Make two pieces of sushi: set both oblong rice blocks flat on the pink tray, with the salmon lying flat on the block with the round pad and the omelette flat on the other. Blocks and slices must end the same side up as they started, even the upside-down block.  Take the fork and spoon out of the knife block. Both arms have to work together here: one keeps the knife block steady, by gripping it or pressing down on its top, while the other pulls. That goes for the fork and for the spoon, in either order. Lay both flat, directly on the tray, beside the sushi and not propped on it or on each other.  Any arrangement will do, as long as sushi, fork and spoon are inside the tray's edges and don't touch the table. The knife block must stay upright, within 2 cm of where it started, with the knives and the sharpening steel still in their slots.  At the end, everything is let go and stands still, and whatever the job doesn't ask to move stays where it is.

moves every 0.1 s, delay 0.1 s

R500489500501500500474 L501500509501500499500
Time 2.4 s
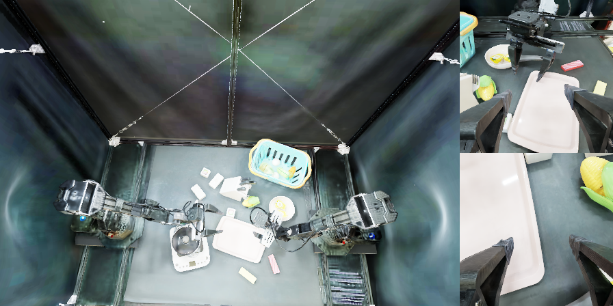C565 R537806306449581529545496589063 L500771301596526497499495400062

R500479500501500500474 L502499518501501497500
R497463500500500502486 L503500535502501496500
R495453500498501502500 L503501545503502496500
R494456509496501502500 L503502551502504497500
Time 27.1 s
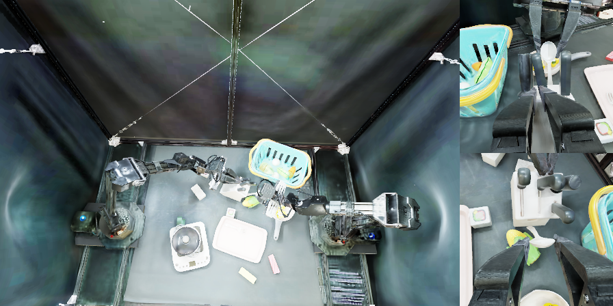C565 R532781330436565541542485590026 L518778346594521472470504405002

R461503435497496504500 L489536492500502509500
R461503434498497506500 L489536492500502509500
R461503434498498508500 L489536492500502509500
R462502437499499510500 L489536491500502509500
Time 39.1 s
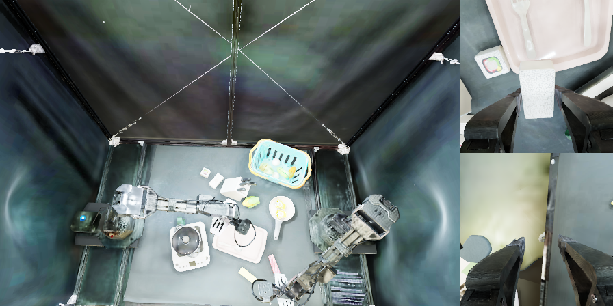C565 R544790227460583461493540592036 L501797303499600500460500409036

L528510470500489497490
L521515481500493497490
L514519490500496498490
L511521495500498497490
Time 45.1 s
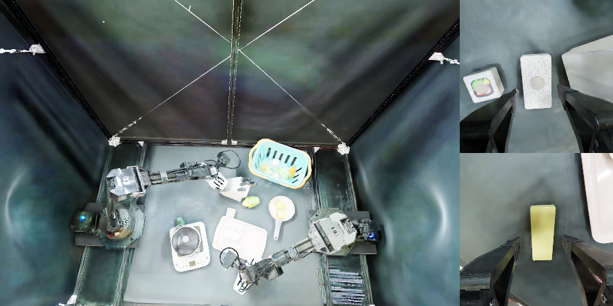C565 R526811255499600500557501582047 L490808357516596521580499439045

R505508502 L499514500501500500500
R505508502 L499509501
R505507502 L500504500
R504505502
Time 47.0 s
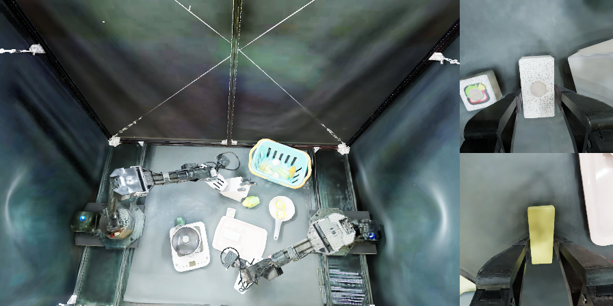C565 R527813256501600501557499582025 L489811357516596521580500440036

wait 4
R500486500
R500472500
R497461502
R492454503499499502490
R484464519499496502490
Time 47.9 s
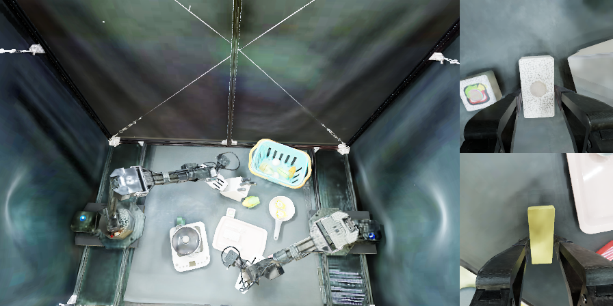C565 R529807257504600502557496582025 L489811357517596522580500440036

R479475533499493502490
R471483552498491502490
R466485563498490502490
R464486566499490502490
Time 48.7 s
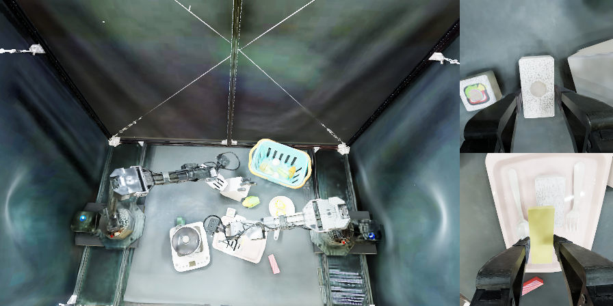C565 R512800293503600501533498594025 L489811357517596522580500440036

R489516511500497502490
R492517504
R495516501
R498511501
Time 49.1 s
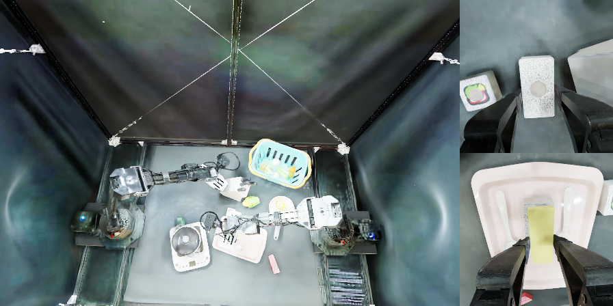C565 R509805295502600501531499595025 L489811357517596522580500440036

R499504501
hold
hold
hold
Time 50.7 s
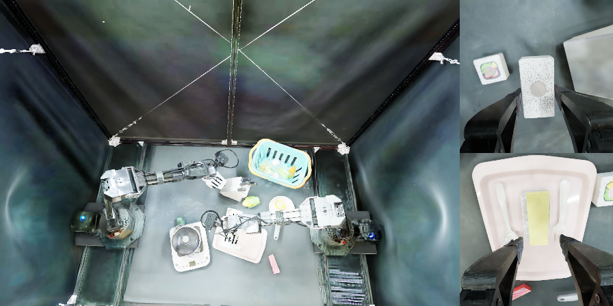C565 R512799295503600501530499596041 L486800352511598519581502442036

R546488456500487500500 L486492435499501511490
R553490451500484500500 L482496428499502514490
R557491451500482501500 L494496428501502514490
R557491452499482502500 L507496430503502513490
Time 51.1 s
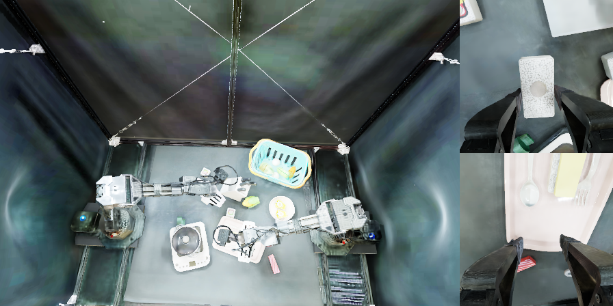C565 R530795279503600501512498599041 L482798327497599516581512442036

R557492452499480503500 L531497441505499508490
R558494453499479503500 L548498450506497503490
R557495454498478504500 L555497461506494499490
R556494455497477504500 L556497467505493497490
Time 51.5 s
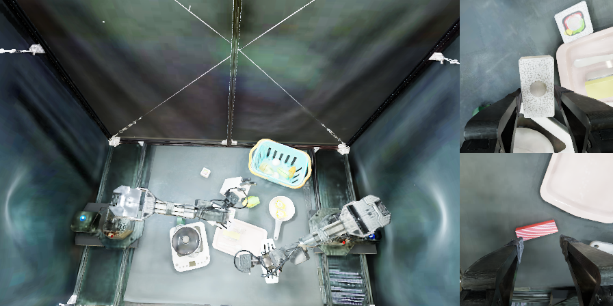C565 R549792262499600500486500599041 L495798307490597521582520446036

R548496461497480504500 L554497470504493495490
R542497467497482503500 L552496471504492494490
R530499478498487502500 L549496472504492492490
R522500485499491501500 L546495472503493491490
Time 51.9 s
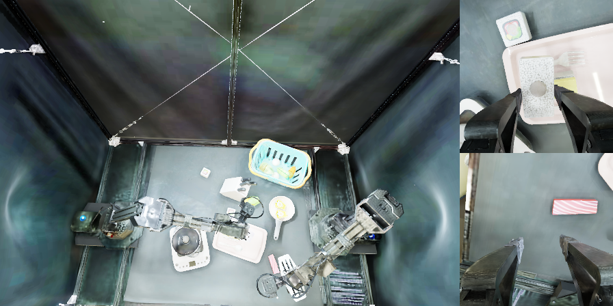C565 R564790250494600495464502593041 L513798297493597524589517457036

R513501492500496500500 L542494474502493491490
R507502496 L540494477501493490490
R504503499 L534497481501494490490
R503502500 L529500483500494491490
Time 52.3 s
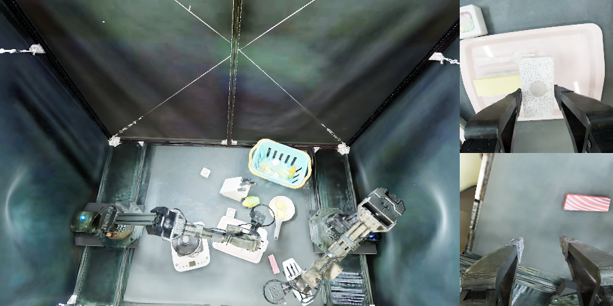C565 R566790248494600495460503592041 L525798290500597525593509465036

R503502499 L523507488500496492490
R503502499 L518512491500497494490
R502502499 L513515494500498495490
R502502499 L508518496500499496490
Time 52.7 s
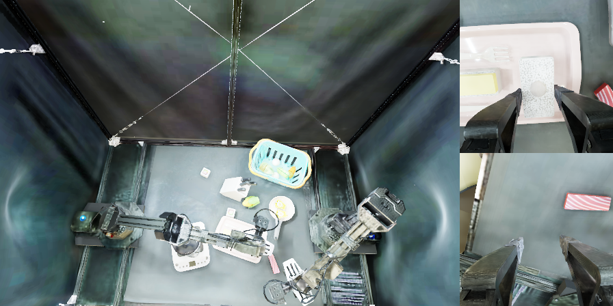C565 R566790248494600495460503592041 L533804286506597524596502470036

L505516497501500497490
L502517498
L501509499
L500503500
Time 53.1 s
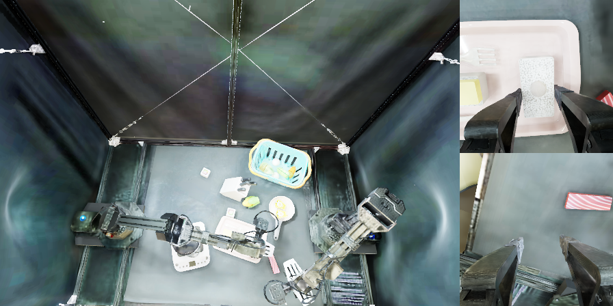C565 R567790248494600495460503592041 L534810285508597524596499471036

hold
L500498500
L500498500
L500497500
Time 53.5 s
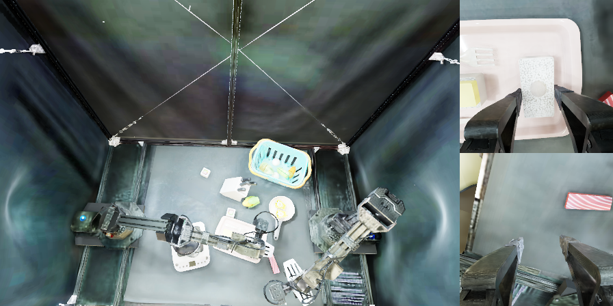C565 R567790248494600495461502592041 L534811285508597525596499471036

L500497500
L500497500
L500497500
L500498500
L501497500
L500498500
L501497500
L500498500
hold
R500499501500500500506 L500499500499500500514
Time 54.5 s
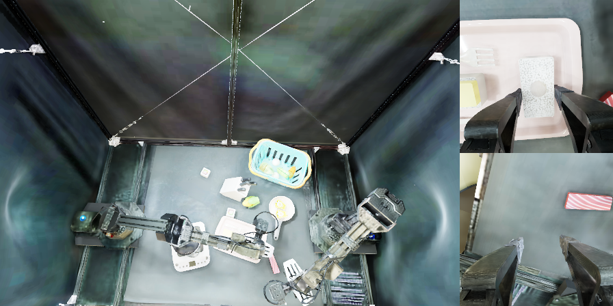C565 R567790248494600495461502592041 L534811285508597525596500470036

R500499501500500500506 L500499500499500500510
R500499500 L501499500500500499506
L501498500
L501498501
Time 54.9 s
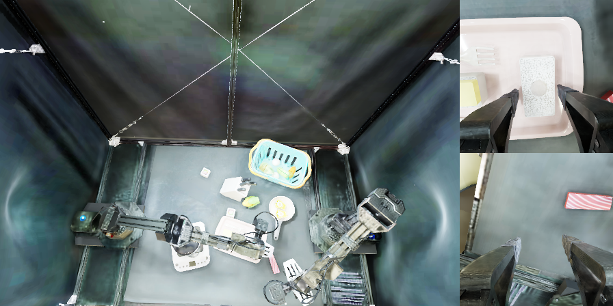C565 R567790248495600495461502592047 L534811285508597525596500470045

L501498500
L500486500
L501471500
L500462502500500500500
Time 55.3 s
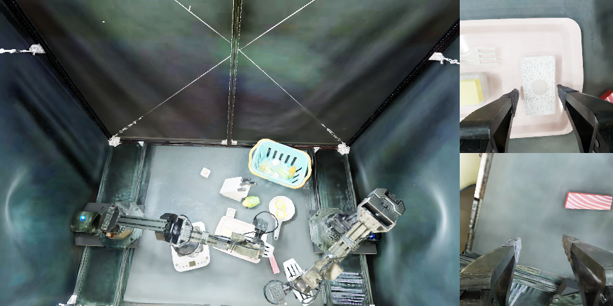C565 R567790248495600495461502592047 L533809285508597525596500471045

L499459503499501500500
R498501502500494500500 L494471508499503502500
R496502504501489501500 L490480512498504503500
R494505509502481501500 L483490522498505504500
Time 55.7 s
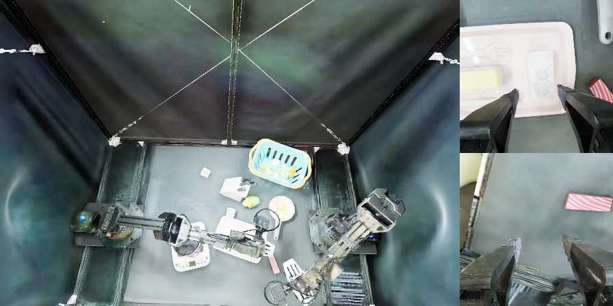C565 R567790248495600495454502589047 L531796286506597524594502467045

R491507513503475501500 L477494528497506505500
R490508515503472500500 L473495533496507504500
R490509516503471500500 L471495535495507503500
R490510517503470499500 L467496537494506501500
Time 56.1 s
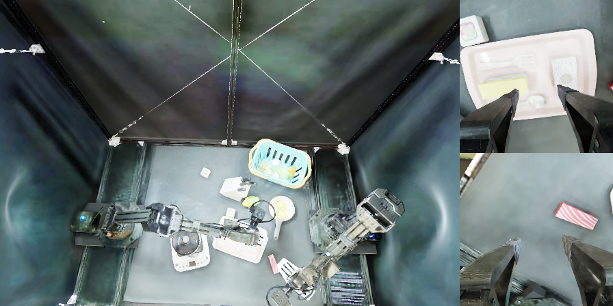C565 R564792251495600496428499570047 L523794295504598520591505459045

R490510516503470499500 L465496538494506500500
R491510516503470499500 L462496540494505497500
R492510516503470499500 L460497542494505496500
R491510516503470498500 L458497544494503493500
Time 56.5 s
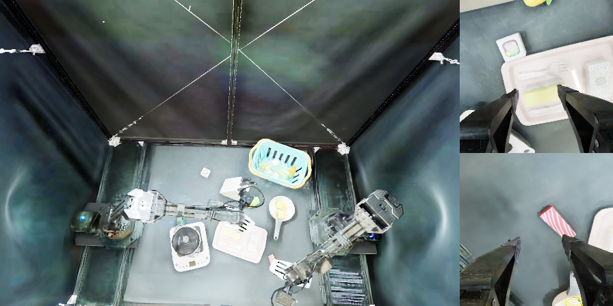C565 R561794256496600498405497530047 L509790310508599513587499450045

R491511516503470498500 L456497546495502491500
R491510516502471498500 L460498542496501491500
R491509515502472498500 L464499538497500491500
R493509514501477498500 L472504527498499493500
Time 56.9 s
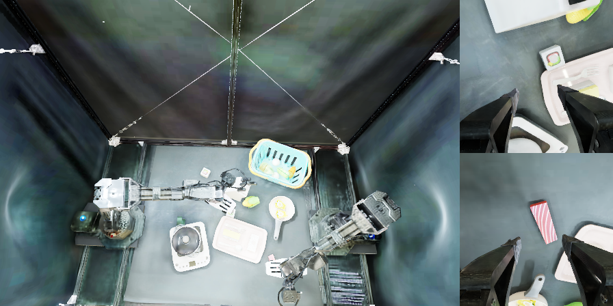C565 R558797260498600499400498495047 L496786324519598509585488448045

R495508512501481498500 L480506519499499495500
R497506509501487498500 L489508508
R499506507501491498500 L495509503
R500505505500496499500 L498509500
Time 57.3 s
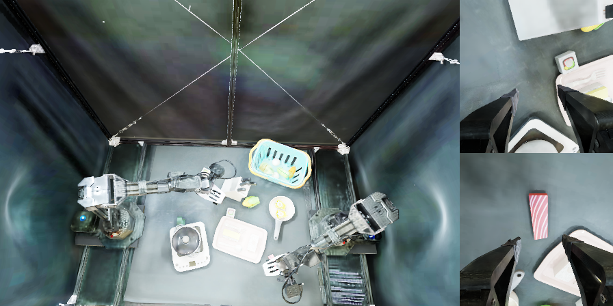C565 R556799264499600500405499470047 L490785330527596509584481449045

R500504504 L499509500
R500503503 L500509501
R501502503 L500509501
R502503503 L500509501
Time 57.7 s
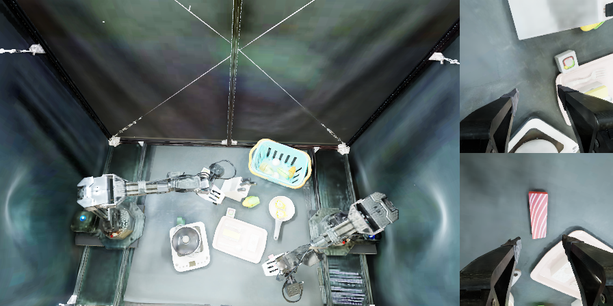C565 R556799264499600500405498469047 L490785330527596508584481449045

R502503503 L500507501
R501502502 L499504500
L499503500
hold
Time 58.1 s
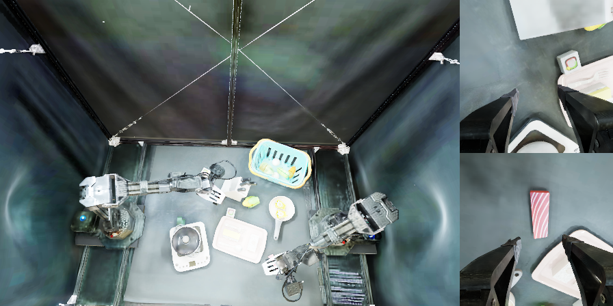C565 R556799265499600500405499469047 L490787330526596508584482449045

hold
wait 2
R499511498
R499523497501499500500
R499528497
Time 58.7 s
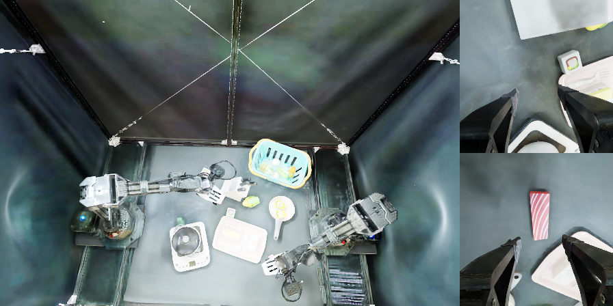C565 R556802265500600500405499469047 L489787330525596508584482449045

R500528498
R501524498
R501521498
R501512499
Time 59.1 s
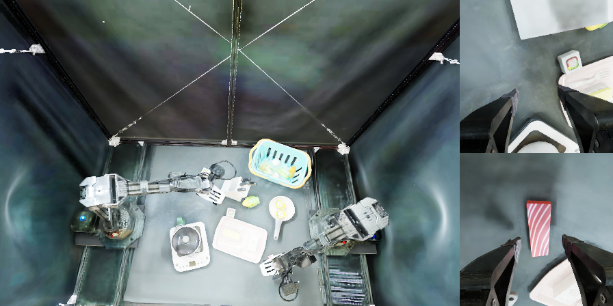C565 R556811265500600500405500469047 L489787330525596508584482449045

R502506498
R502502498
R502501499
R502500499
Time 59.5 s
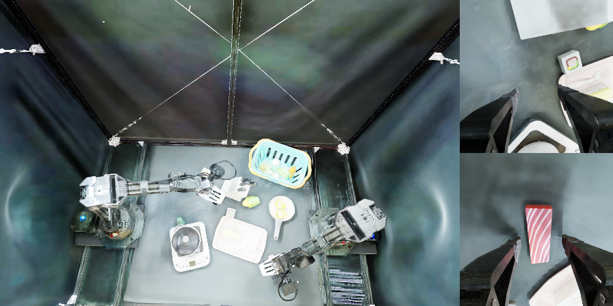C565 R556813265500600500405500469047 L489787330525596508584482449045

R502500498
R501500498
hold
hold
hold
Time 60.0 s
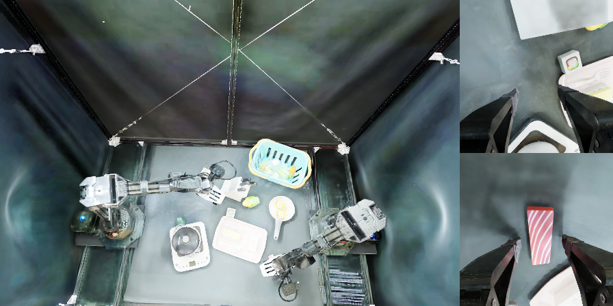C565 R556813264500600501405500469047 L489787330525596508584482449045

R500499500499499500469
R500499500499499500469
R500500500500500500481
R499499499500500500492
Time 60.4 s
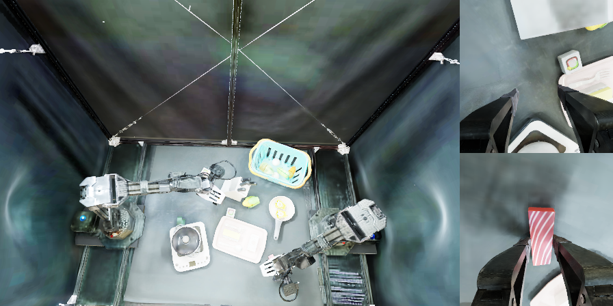C565 R556813264500600500405500468024 L489787330525596508584482449045

R499499500500500500492
R500500500500500500492
R499500500
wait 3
R499486500
R500474500
R496463500499501501490
R494460501499503501490
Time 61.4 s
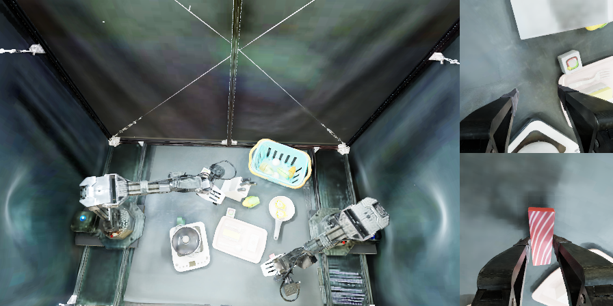C565 R557809264501600501405501468024 L489787330525596508584482449045

R486470510499510501490
R478481518500516501490
R468489529500526501490
R462492535500531501490
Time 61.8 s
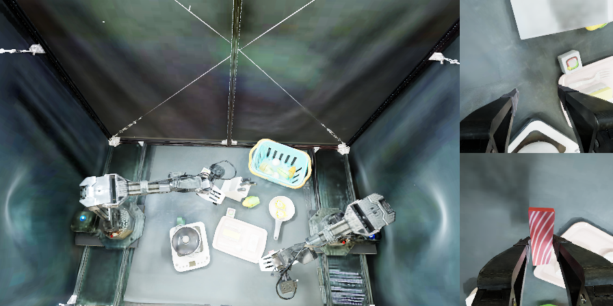C565 R551799269501600501401501485023 L489787330525596508584482449045

R461495538500531500490
R462495537500530500490
R468500530500524501490
R474506524500519501490
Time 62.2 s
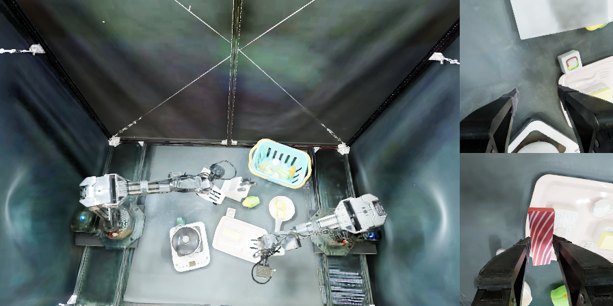C565 R540798281501600501402501518023 L489787330525596508584482449045

R482514515500512501490
R487519510500507501490
R491519505499503502490
R495518503
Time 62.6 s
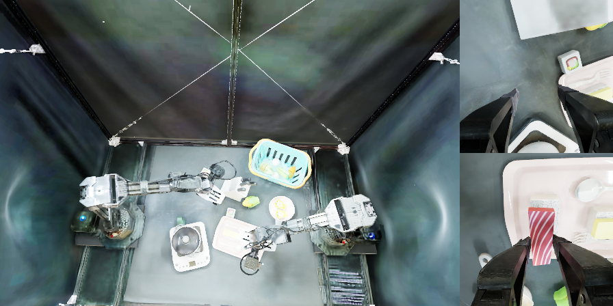C565 R534804286500600501405500531023 L489787330525596508584482449045

R498511502
R500506502
R501503502
R501502502
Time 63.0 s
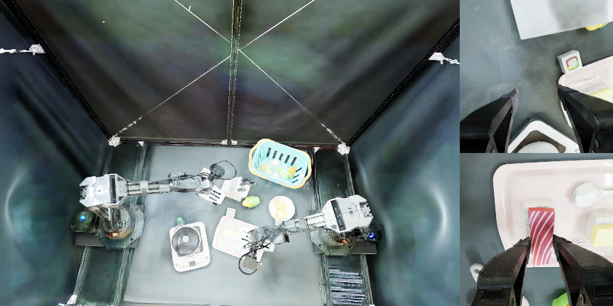C565 R533806286499600500405499531023 L489787330525596508584482449045

R500502502
R501502502
R501501502
R500501502
hold
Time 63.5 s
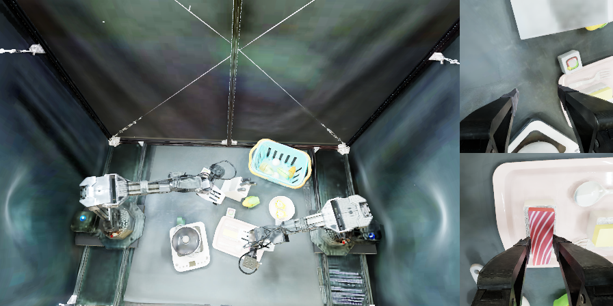C565 R533807286500600500405500532023 L489787330525596508584482449045

hold
hold
hold
R500500500500500500519
R500500500500500500519
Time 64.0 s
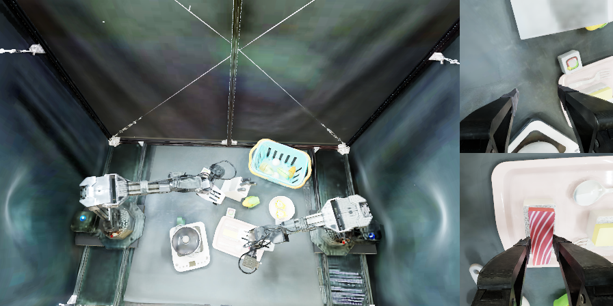C565 R533807286500600500405500532026 L489787330525596508584482449045

R500500500500500500512
hold
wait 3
R500488500
R500476500
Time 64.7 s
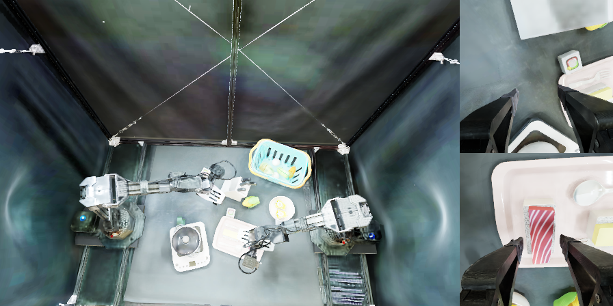C565 R534807286500600500405500532041 L489787330525596508584482449045

R502469496
R503465491
R513471478500500504500
R524478466499499504500
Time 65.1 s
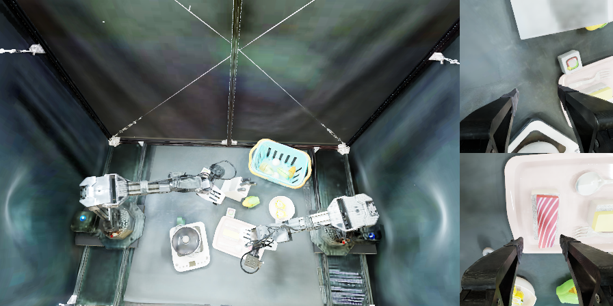C565 R536799286501600500406501533041 L489787330525596508584482449045

R535483457499497505500
R541485455498496505500
R537487459498496505500
R531489465498496504500
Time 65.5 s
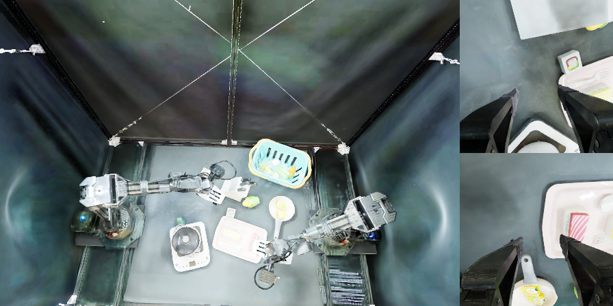C565 R547793272496600499405497531041 L489787330525596508584482449045

R522492476498497503500
R516494483498498503500
R508496491
R504497495
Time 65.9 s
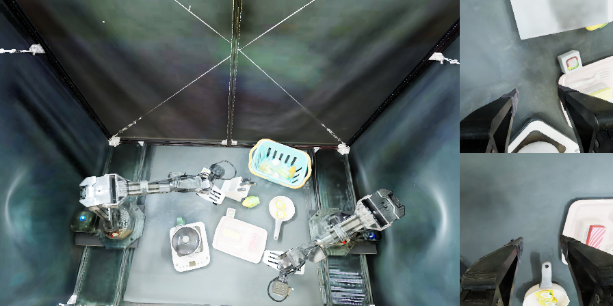C565 R555791264493600496404494528041 L489787330525596508584482449045

R501498497
R501499498
R501499498
R501499498
R501499498
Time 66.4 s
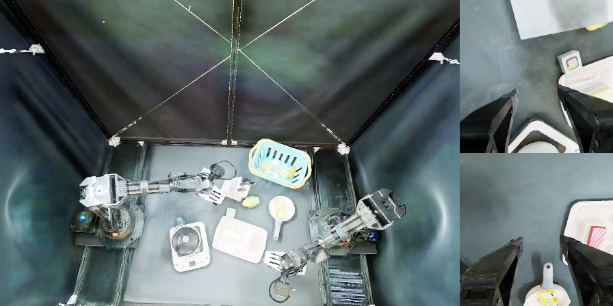C565 R555790263492600496404494528041 L489787330525596508584482449045

hold
hold
hold
hold
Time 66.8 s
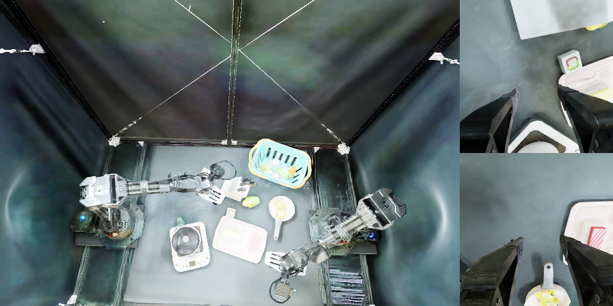C565 R555790263492600496404493528041 L489787330525596508584482449045

hold
hold
hold
hold
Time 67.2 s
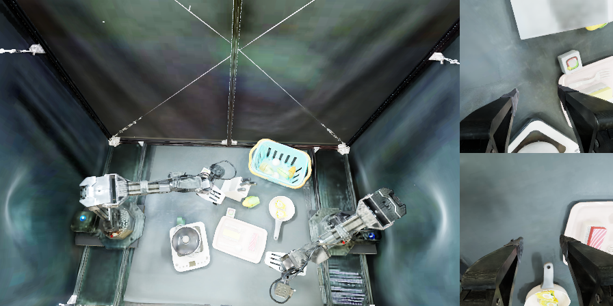C565 R556790263492600496404493527041 L489787330525596508584482449045

hold
hold
hold
hold
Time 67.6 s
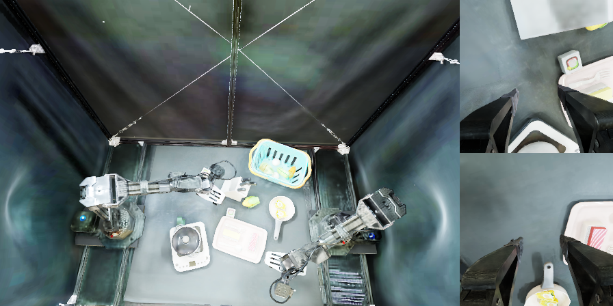C565 R556790263492600496404493527041 L489787330525596508584482449045

hold
hold
hold
hold
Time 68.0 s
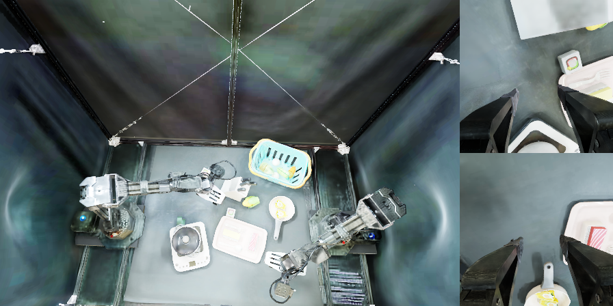C565 R556790263492600496404493527041 L489787330525596508584482449045

done
